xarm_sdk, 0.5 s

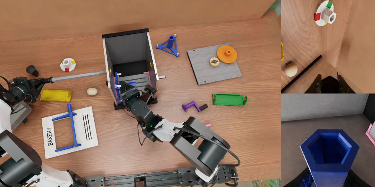R 378 44 149, 88 44 -19, -20 -2 -98, 29. L 426 378 160, 68 -46 -58, 67 6 74, 18. Camera 54 -9 947, 34 -2 -94, -9 -100 -1
right.set_servo_cartesian([378.1, 43.8, 149.3, -100.8, 4.2, -63.9])
right.set_gripper_position(263)
left.set_servo_cartesian([426.1, 378.2, 160.1, 128.2, 20.1, 71.2])
left.set_gripper_position(167)

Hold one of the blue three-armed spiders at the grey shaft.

right.set_servo_cartesian([380.5, 52.6, 158.6, -99.3, 4.7, -62.2])
right.set_gripper_position(0)
left.set_servo_cartesian([426.1, 378.4, 159.9, 128.2, 20.1, 71.2])
left.set_gripper_position(0)
